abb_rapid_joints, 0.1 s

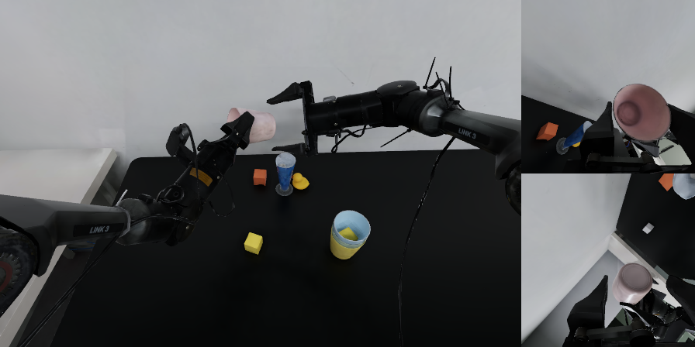R joints 17 119 -94 79 55 32, 458 10 277, 23 91 -35, -74 -7 -66, 90. L joints -24 103 -43 2 -61 -57, 436 86 291, 88 -46 9, -33 -47 81, 74. Camera 20 33 629, 66 2 -75, -1 -100 -4
T_ROB_R: MoveAbsJ [16.5,119.4,-94.4,78.7,55.3,32.1], vmax, fine, tool0;
T_ROB_R: g_MoveTo 89.7;
T_ROB_L: MoveAbsJ [-23.8,103.4,-42.6,2.1,-61.3,-57.5], vmax, fine, tool0;
T_ROB_L: g_MoveTo 74.0;

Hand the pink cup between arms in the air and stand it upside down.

T_ROB_R: MoveAbsJ [18.0,120.3,-95.5,79.2,54.0,32.6], vmax, fine, tool0;
T_ROB_R: g_MoveTo 89.6;
T_ROB_L: g_MoveTo 67.2;
